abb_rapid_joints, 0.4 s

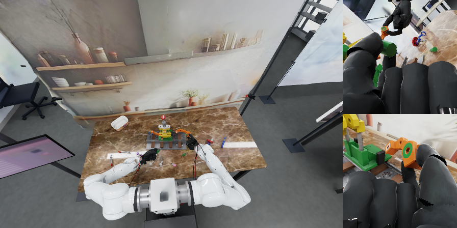R joints -100 -47 80 -116 120 9 -45, 472 -217 199, 99 1 13, -10 -51 85, 16, tips 14 -130 204, 18 -155 187, -24 -127 100, -12 -128 91, 9 -120 81. L joints 56 -41 -7 -81 -90 -10 -29, 382 56 144, 14 -74 65, 28 -60 -75, 14, tips -16 131 200, -10 147 189, -28 125 101, -16 123 93, 2 118 87. Camera -116 -40 1262, 62 -4 -79, -9 -100 -2
T_ROB_R: MoveAbsJ [-100.3,-46.5,80.5,-116.4,119.9,8.7,-44.8], vmax, fine, tool0;
T_ROB_R: g_MoveTo 16.2;
T_ROB_R: Set_thumb [14.0,-129.5,203.8];
T_ROB_R: Set_index [18.4,-154.8,186.8];
T_ROB_R: Set_middle [-24.2,-126.8,99.8];
T_ROB_R: Set_ring [-12.4,-128.4,91.3];
T_ROB_R: Set_little [8.7,-119.9,81.5];
T_ROB_L: MoveAbsJ [56.2,-41.1,-7.2,-81.1,-90.0,-9.7,-28.8], vmax, fine, tool0;
T_ROB_L: g_MoveTo 13.8;
T_ROB_L: Set_thumb [-16.5,131.5,200.3];
T_ROB_L: Set_index [-10.0,147.3,189.1];
T_ROB_L: Set_middle [-28.3,125.2,100.5];
T_ROB_L: Set_ring [-16.3,122.7,92.8];
T_ROB_L: Set_little [2.3,117.8,86.5];

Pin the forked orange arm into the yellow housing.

T_ROB_R: MoveAbsJ [-94.4,-39.2,77.4,-119.8,117.7,17.9,-50.3], vmax, fine, tool0;
T_ROB_R: g_MoveTo 0.0;
T_ROB_R: Set_thumb [13.7,-128.7,204.2];
T_ROB_R: Set_index [18.2,-155.3,187.2];
T_ROB_L: MoveAbsJ [58.3,-42.7,-9.4,-87.9,-103.6,-2.3,-21.1], vmax, fine, tool0;
T_ROB_L: g_MoveTo 0.0;
T_ROB_L: Set_thumb [-16.6,131.7,200.3];
